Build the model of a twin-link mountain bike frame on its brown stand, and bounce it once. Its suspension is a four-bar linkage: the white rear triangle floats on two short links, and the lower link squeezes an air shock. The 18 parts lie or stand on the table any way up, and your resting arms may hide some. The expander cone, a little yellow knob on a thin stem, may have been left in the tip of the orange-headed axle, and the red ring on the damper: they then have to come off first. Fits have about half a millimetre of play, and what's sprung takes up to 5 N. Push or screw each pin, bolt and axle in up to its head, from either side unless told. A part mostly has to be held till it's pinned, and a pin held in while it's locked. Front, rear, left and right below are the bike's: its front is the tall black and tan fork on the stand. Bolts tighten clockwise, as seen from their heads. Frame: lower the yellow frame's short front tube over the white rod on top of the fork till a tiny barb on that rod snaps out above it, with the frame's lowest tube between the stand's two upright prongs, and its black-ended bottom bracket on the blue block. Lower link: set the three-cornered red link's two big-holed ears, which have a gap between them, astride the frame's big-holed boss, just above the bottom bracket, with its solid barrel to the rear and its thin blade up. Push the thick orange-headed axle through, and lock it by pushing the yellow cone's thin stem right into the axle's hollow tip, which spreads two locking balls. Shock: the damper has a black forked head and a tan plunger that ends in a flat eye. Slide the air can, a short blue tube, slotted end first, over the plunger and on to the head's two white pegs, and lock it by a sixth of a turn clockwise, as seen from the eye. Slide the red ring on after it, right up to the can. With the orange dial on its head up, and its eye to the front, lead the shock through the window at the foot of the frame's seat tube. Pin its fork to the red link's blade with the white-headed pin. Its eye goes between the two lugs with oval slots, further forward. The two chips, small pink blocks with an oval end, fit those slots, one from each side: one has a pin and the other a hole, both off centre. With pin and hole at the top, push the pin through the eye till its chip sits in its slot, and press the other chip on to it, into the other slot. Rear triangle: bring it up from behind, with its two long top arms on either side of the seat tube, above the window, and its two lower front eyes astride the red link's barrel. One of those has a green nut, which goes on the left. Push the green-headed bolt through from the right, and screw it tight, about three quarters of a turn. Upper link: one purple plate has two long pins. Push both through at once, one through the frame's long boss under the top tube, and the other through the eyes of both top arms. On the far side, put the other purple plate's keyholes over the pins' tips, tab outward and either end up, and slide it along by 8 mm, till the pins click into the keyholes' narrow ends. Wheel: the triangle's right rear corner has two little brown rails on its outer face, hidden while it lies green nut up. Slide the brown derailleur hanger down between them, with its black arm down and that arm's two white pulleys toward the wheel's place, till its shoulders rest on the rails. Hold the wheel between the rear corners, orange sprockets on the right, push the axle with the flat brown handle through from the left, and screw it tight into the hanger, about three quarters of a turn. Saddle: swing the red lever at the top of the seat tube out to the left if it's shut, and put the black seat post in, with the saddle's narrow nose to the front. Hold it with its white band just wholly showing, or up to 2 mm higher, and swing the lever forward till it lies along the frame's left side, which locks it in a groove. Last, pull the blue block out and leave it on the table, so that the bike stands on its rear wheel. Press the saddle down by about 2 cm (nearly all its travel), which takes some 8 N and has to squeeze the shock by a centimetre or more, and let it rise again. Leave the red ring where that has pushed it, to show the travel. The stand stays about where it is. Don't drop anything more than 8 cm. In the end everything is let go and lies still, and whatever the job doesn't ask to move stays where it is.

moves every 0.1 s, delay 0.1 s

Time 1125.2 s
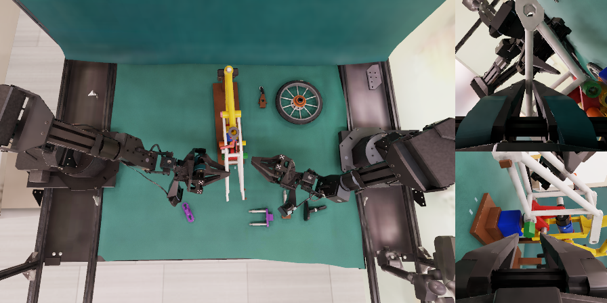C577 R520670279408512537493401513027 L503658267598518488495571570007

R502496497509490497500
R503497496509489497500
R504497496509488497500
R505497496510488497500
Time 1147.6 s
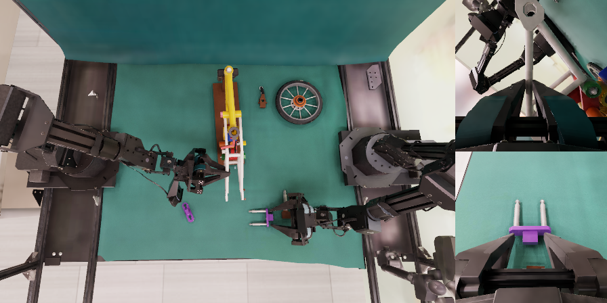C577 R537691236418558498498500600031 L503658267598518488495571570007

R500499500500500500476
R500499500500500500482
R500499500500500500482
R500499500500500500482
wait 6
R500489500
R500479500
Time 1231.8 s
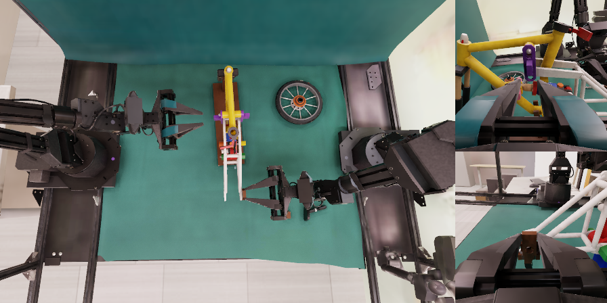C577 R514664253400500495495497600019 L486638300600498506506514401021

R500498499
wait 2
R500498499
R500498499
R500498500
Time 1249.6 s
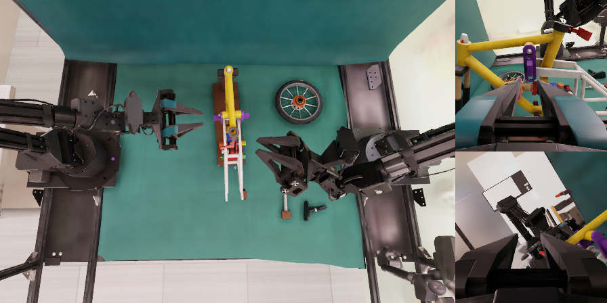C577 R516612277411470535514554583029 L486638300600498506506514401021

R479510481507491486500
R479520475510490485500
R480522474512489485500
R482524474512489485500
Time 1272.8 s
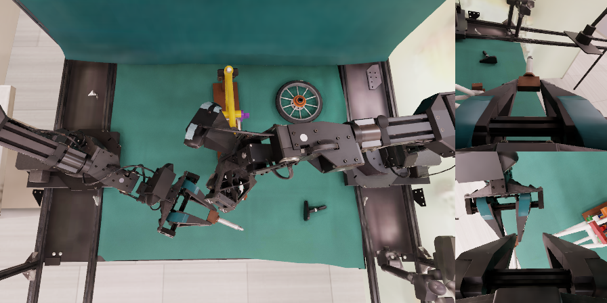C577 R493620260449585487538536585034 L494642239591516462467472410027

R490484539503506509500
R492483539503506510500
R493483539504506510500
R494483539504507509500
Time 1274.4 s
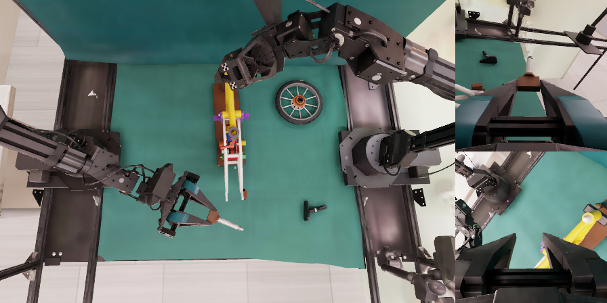C577 R501603311431572508560550563034 L494642239591516462467472410027

R534522518481510491500
R534523515481510491500
R526532514487507489500
R518541511492503488500
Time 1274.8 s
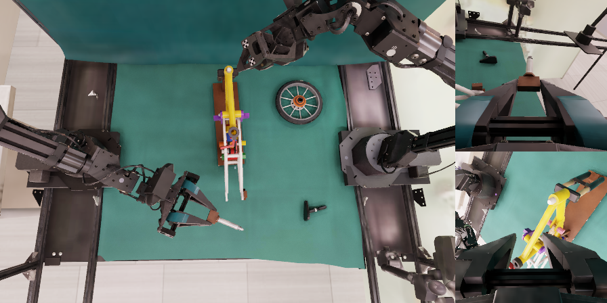C577 R511607317438578501570554547034 L494642239591516462467472410027

R512546511495500487500
R510550510497498487500
R511553511498498486500
R511553510498498486500
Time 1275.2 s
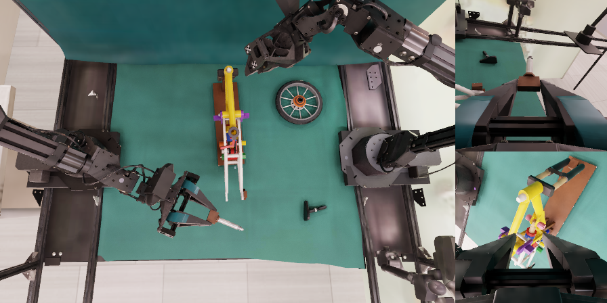C577 R516619321448585498576548544034 L494642239591516462467472410027

R513553510498497485500
R515552510498497485500
R517552509498497485500
R519551507498497486500
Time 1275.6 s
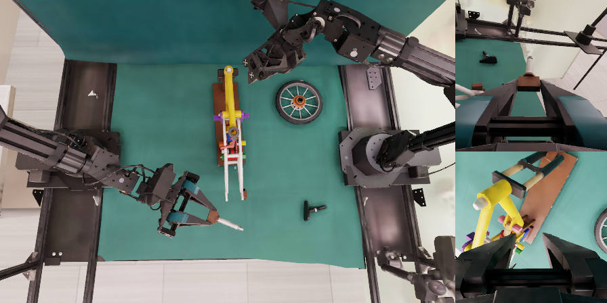C577 R520633324461592496580536547034 L494642239591516462467472410027

R521550505497496486500
R522551506497496485500
R515536504498498489500
R517535502497497490500
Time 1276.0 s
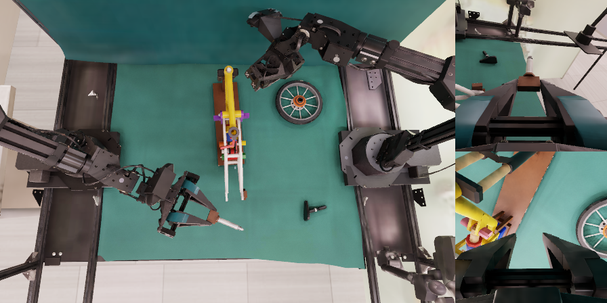C577 R526648327475597493583525550034 L494642239591516462467472410027

R521539501497496488500
R526546502496496486500
R529546501495496485500
R530545499495496485500
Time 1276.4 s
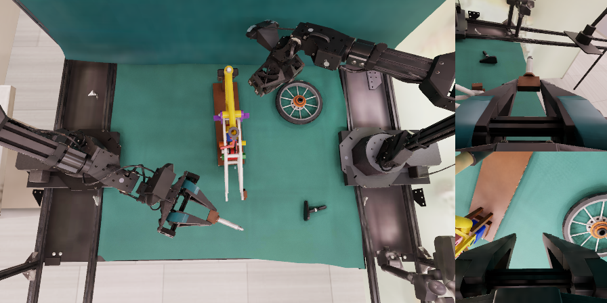C577 R531657328485598491583517554034 L494642239591516462467472410027

R532544499495495485500
R522531498496497490500
R522528497495497490500
R523527496495497490500
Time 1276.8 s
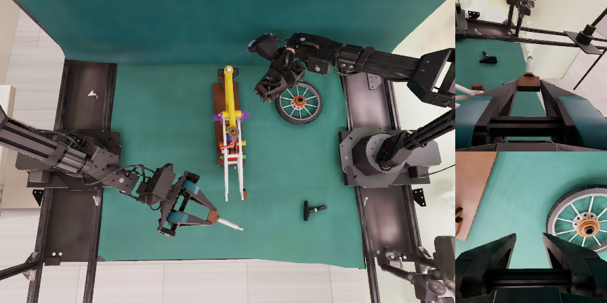C577 R539667328498599487582509557034 L494642239591516462467472410027

R524528495495497490500
R522525496496498491500
R518521496496498492500
R516519496496498493500
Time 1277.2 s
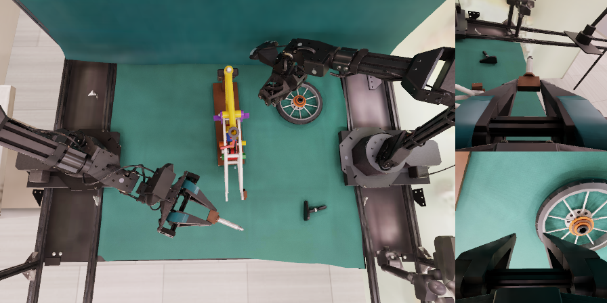C577 R544673328506599484580505560034 L494642239591516462467472410027

R515517495496498494500
R514516496497499494500
R514515496497499494500
R513514496497499495500
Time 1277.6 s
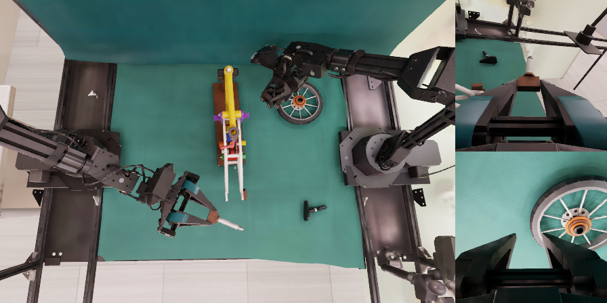C577 R547676327510598483579503561034 L494642239591516462467472410027

R514514496497499495500
R513513496497499495500
R510511496498500496500
R508510496498500496500
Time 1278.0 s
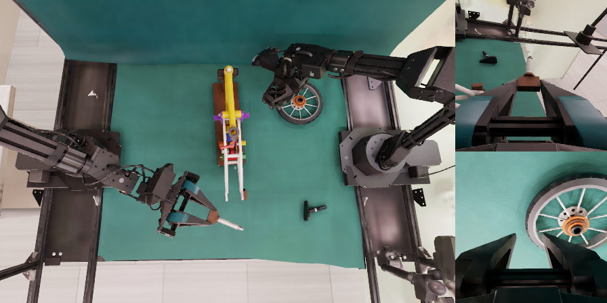C577 R549678327513598482578502562034 L494642239591516462467472410027

R507509496498500497500
R506508496498500497500
R506508496498500497500
R505506497498500498500
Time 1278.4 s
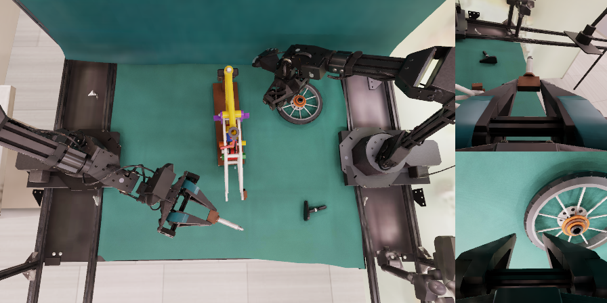C577 R550679327514597481578501562034 L494642239591516462467472410027

R503504498
R502502499
hold
hold
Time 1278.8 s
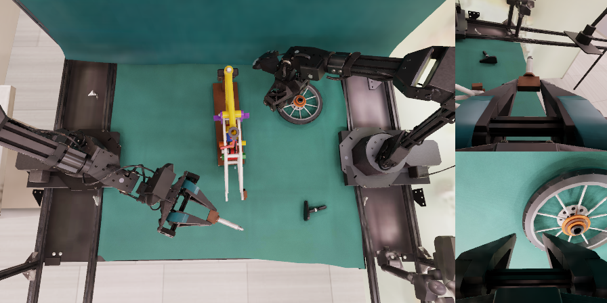C577 R551680326515597480578501562034 L494642239591516462467472410027

hold
R501505499
R502511498
R502515497500500499500
R502516497
R501515496
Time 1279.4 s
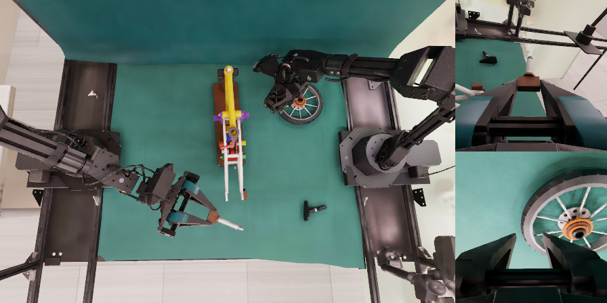C577 R552684326516597480578500562034 L494642239591516462467472410027

R501513496
R501510497
R500509497
R500508496
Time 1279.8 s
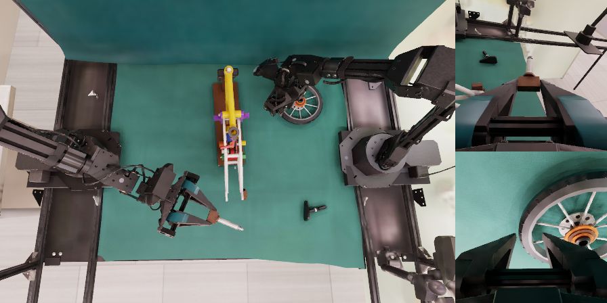C577 R553689325516597480578500562034 L494642239591516462467472410027

R499507496
R500507496
R500506496
R499504497
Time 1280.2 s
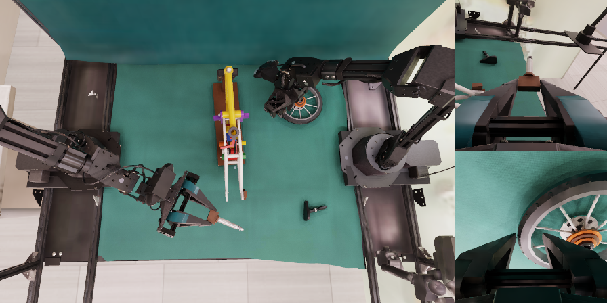C577 R553691325516597480579500562034 L494642239591516462467472410027

R499503497
R498502496
R498501497
R498500498
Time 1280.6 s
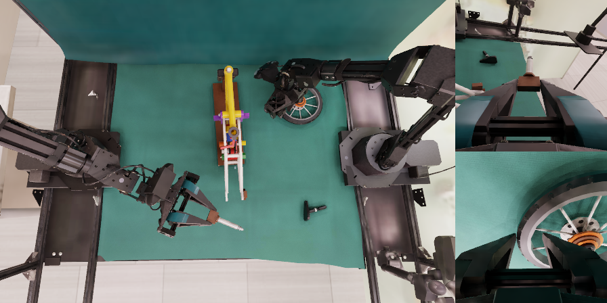C577 R553692325516597480579500562034 L494642239591516462467472410027

R498501497
R498500497
R499500498
hold
hold
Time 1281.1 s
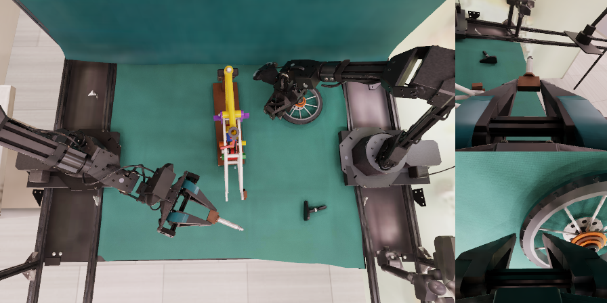C577 R553692324516597480578500562034 L494642239591516462467472410027

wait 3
R499499501500500500466
R500500500500500500466
R499499501500500500480
R499500500500500500485
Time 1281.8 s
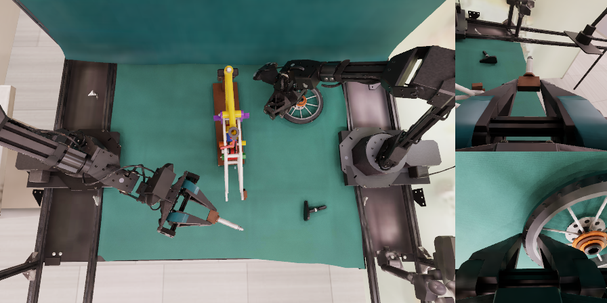C577 R553692324516597480578500562017 L494642239591516462467472410027

R499500501500500500485
R500500500500500500485
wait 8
R499491500 L497513494497499500490
R499483500 L493525487494497500490
R494472502501499503490 L488538484495495501490
R489466503501498506490 L484544486498494502490
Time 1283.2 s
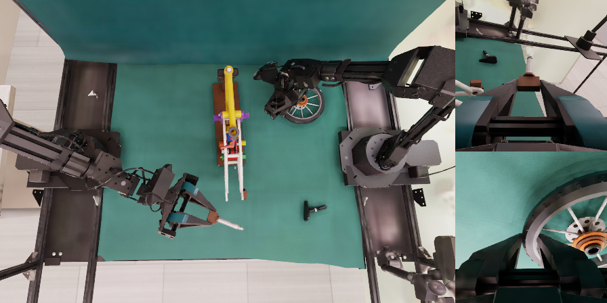C577 R553689324517596479578500562017 L493646237593513465470468410027

R487466504501498507490 L484544490499493502490
R482466504502496510490 L482544499502491500490
R478466505502494513490 L479544505506489499490
R476467505503494515490 L478540507507489499490
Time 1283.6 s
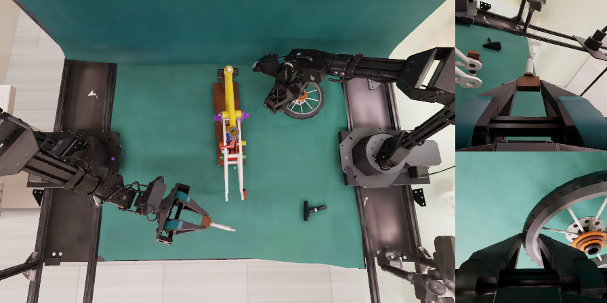C577 R549679324510597480576506565017 L488659235596511474479467408027

R475465505503493516490 L477535511509490498490
R473462506504493517490 L476531516512490497490
R477467505503494514490 L479525514512492497490
R478466504504494514490 L481520517512492497490
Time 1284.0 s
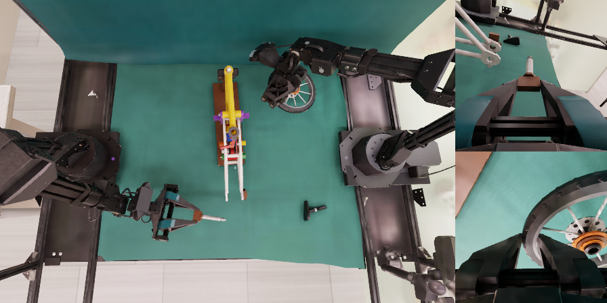C577 R541669325495598482569516571017 L481668239599508488490477403027

R477462504504493516490 L482517521513491497490
R479464503504493515490 L484514519512492498490
R480462503505493515490 L485512518512492498490
R480460503505493516490 L485510519513493497490
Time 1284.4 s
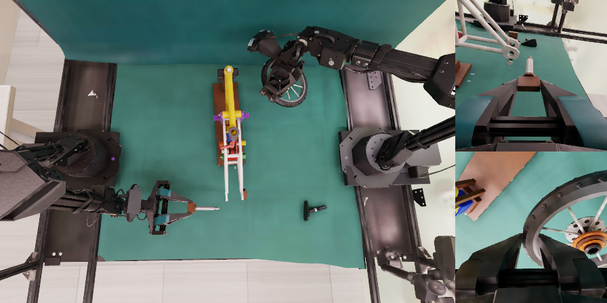C577 R535658325482597484560524576017 L477671245600504499500488401027

R482462503505494514490 L487509517511494498490
R483459502505494515490 L497508512509496499490
R483457501506493515490 L506507509507498500490
R484459501506494514490 L509506508505498500490
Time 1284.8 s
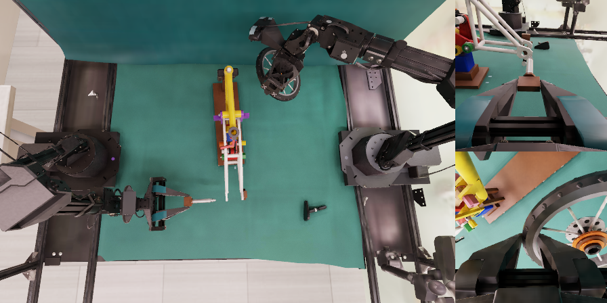C577 R529646325467593486548529583017 L475672249600500506506499400027

R485458501506493515490 L507505507503498501490
R485455499506492516490 L502505503
R487458499506494515490 L500505501
R489457499507494514490 L499505501
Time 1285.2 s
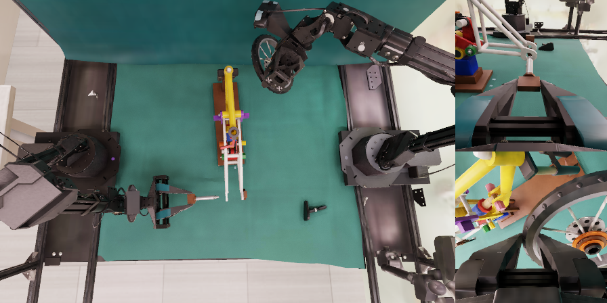C577 R526635324456589487538531587017 L477672250600499508508501400027

R490454498508493515490 L499505501
R490456498507493514490 L499505501
R491455496507494515490 L499505501
R493453495507494515490 L499504501
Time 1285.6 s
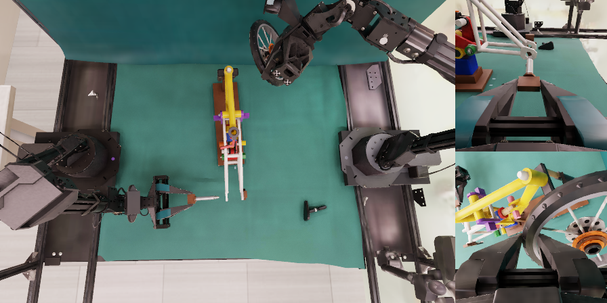C577 R523621323444582489525529592017 L477673250600500507507501400027

R494456496507494514490 L499502501
R495454495508493514490
R496453494508493515490
R497455494508494514490
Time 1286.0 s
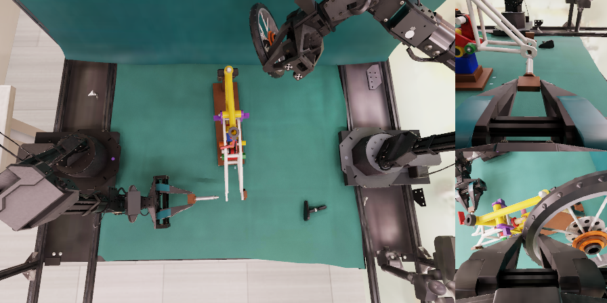C577 R522610320435575490515525596017 L476673251600500507507502400027

R499455493508495514490
R500453492509494514490
R500455492508494514490
R500455490507495514490
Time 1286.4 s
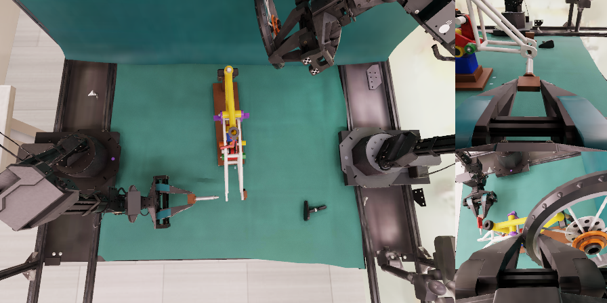C577 R522595317425565491503517598017 L476673251600500507507502400027

R500455489507495514490
R500455488507496515490
R488462484500500515490
R475468480493504515490
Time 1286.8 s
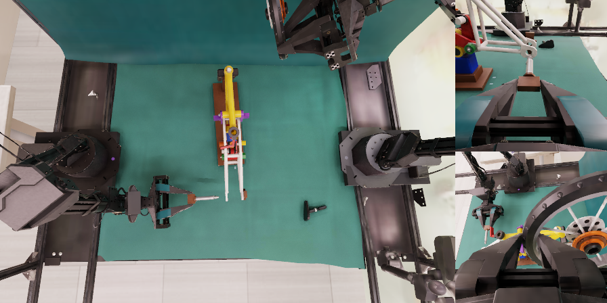C577 R522584313417556491497512599017 L476673251600500507507502400027

R478479485493503511490
R476484485491504510490
R472487485487507510490
R468487480483507510490
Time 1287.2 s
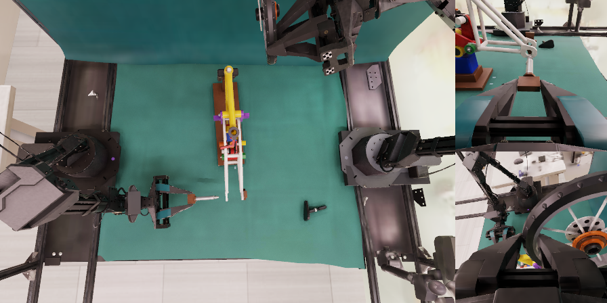C577 R514576307410542490502525597017 L476674251600500507507502400027

R468488477483506510490
R470489477482505510490
R472488477482505510490
R474491475482505509490
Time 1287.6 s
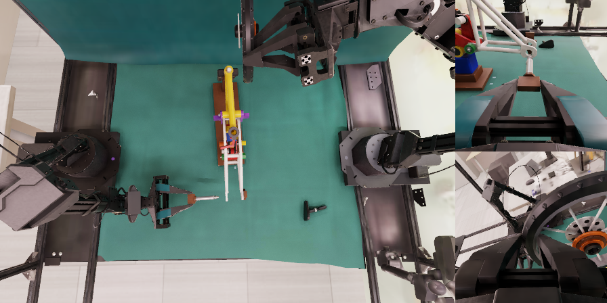C577 R504572298405530488504547588017 L476674251600500507507502400027

R475491475482505509490
R477491473482504509490
R479490474482503509490
R481491473481502509490
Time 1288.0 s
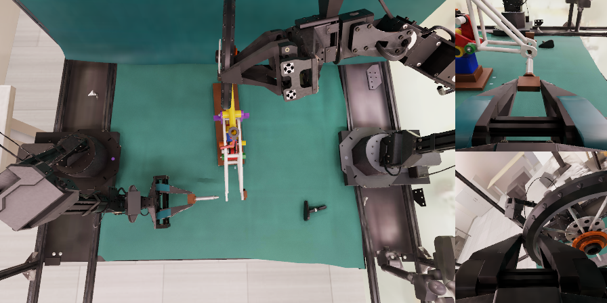C577 R498569289403519487502565576017 L476674251600500507507502400027

R483490474481502509490
R485492473481501508490
R486491472481501508490
R488491471481501508490
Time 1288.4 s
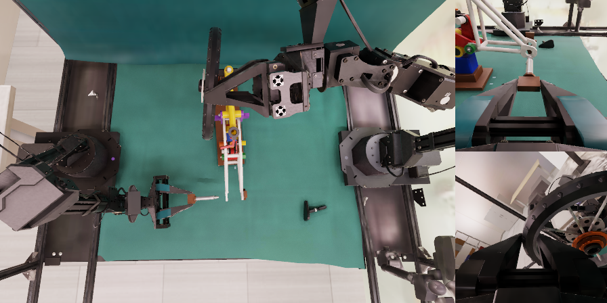C577 R493566279401506485496582556017 L476674251600500507507502400027

R489491471481500507490
R492492471482499507490
R493493472482499507490
R494497474481499505490
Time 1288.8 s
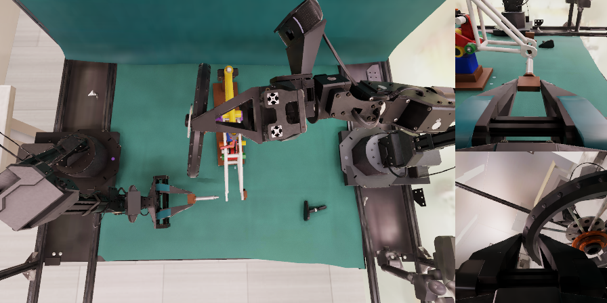C577 R490563268402495483489594534017 L476674251600500507507502400027

R494501475480498503490
R495503477480498501490
R496505477480498500490
R497506477480497500490
